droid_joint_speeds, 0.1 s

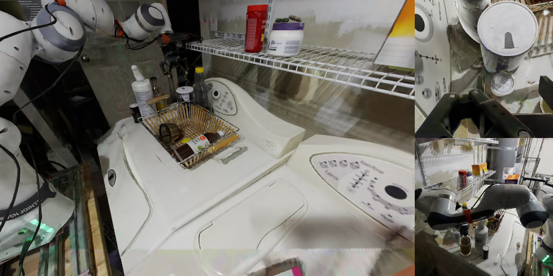R joints 43 52 -25 -49 -8 81 -54, 647 250 158, -7 -50 -86, -98 19 -3, 66. Camera 274 -544 437, 44 66 -60, 81 -58 -4

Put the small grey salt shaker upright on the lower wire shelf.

[0.01, 0.02, 0.01, -0.04, 0.00, 0.06, 0.03, 0.25]
